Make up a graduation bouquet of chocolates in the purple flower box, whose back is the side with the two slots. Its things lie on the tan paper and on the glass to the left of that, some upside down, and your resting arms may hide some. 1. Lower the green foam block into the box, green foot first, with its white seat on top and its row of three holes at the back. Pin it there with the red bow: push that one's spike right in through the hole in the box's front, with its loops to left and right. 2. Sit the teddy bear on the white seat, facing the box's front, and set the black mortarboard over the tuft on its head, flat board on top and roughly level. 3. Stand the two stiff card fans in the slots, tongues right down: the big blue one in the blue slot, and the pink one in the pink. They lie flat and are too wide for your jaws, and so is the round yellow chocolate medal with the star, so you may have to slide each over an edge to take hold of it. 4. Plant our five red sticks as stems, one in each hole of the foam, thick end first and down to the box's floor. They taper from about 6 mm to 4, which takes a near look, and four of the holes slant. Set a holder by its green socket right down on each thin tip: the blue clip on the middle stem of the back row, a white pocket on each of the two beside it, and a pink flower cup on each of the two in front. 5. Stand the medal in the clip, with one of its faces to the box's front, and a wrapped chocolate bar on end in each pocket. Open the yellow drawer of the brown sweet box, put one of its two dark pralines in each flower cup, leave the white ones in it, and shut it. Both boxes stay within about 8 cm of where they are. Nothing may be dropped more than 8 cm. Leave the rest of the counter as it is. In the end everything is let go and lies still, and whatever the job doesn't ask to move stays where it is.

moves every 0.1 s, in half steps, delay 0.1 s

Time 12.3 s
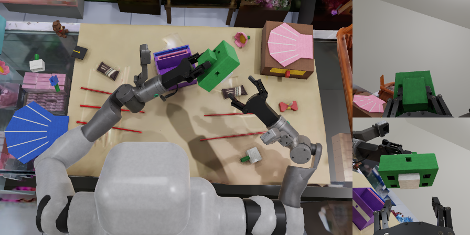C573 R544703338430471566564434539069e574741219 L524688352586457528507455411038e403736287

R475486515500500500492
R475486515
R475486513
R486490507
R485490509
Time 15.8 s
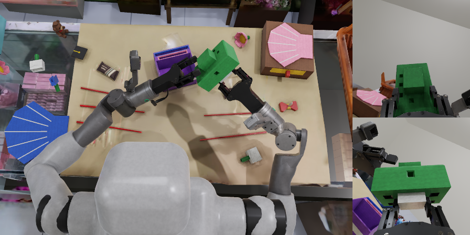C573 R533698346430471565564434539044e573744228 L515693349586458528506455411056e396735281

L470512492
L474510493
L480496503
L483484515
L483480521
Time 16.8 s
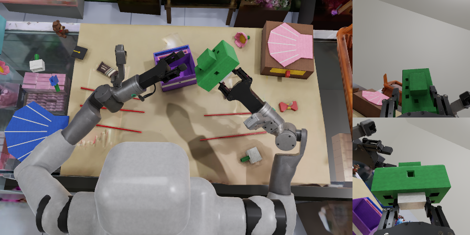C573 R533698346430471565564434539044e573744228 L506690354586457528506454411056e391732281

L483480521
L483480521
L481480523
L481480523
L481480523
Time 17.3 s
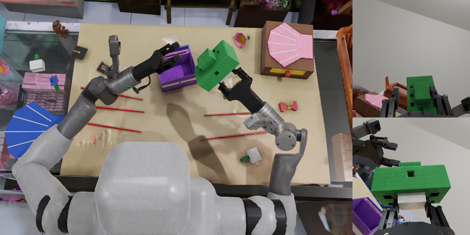C573 R533698346430471565564434539044e573744228 L502685359586458528506454411056e390730283

L483480521
L483480521
L483480521
L481480521
L481480521
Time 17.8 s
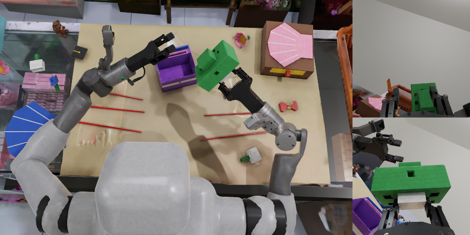C573 R533698346430471565564434539044e573744228 L499681364586458528506454411056e390728286

L481480521
L481480521
L481478521
L483478521
L483478521
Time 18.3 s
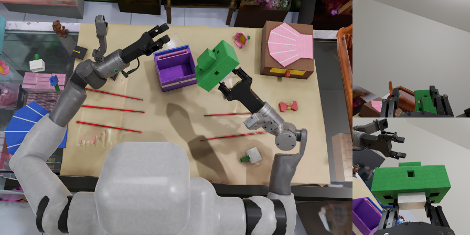C573 R533698346430471565564434539044e573744228 L495677368586458528506454411056e390726288

L483480521
L487486513
R506472538 L470466536
R510444577 L451442561
R507454556 L459450550
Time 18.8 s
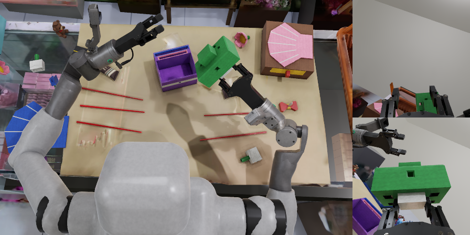C573 R534694353430472566564435540044e574745232 L489670376586458528506454411056e390723291

R503480520 L483478517
R500502502
R500504502
R500504500
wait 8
R494500502500498498490e504500506
R478496505502492494490e507498520
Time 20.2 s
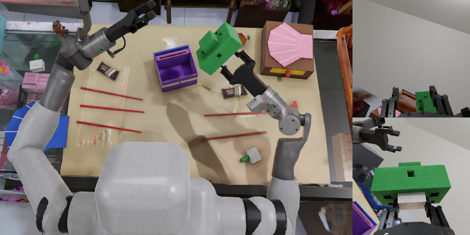C573 R534691355430472565563434540044e578744242 L487668379586457528507455411056e390720294

R454490506507486490490e512496541
R434484506511478487490e517492559
R416484505513472481490e522484575
R406484505513470475490e527476590
R400490503516468469490e529466598
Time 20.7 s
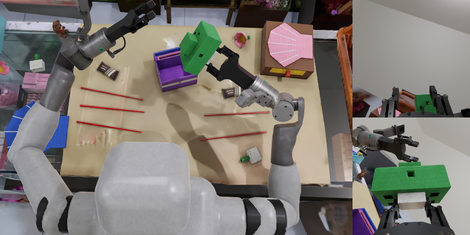C573 R517690357415479548545423545044e582741255 L487668379586457528507455411056e390720294

R404498501518468463490e531454602
R414510503516470457490e533440602
R428520506517472451490e535426600
R449530513517476447490e533416592
R475536523517482443490e532408582
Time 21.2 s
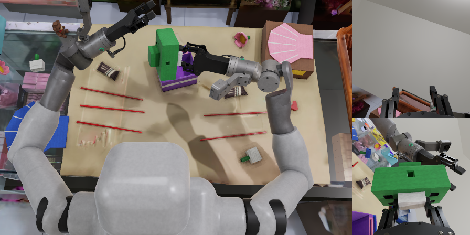C573 R497696357403511523499408540044e590726277 L487668379586457528507455411056e390720294

R502538532515488443490e530404568
R528534542515494445490e529402554
R550530547515498447490e528404540
R563520549513502451490e524410529
R574512548510506456490e521418519
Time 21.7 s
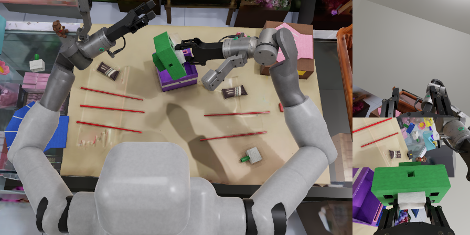C573 R505706367418553522454416529044e597705290 L487668379586457528507455411056e390720294

R576504544508508464490e520430509
R568498536508508470490e516442503
R555494527505508478490e510458501
R533494516505504488490e506474500
R514496509502502494490e502488500
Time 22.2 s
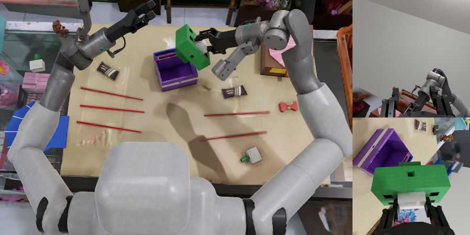C573 R520707374434569529438427529044e600692292 L487668379586457528507455411056e390720294

R502496504
R498496502
hold
hold
R492500500502498498490e498496504
R474504497505492490490e491486512
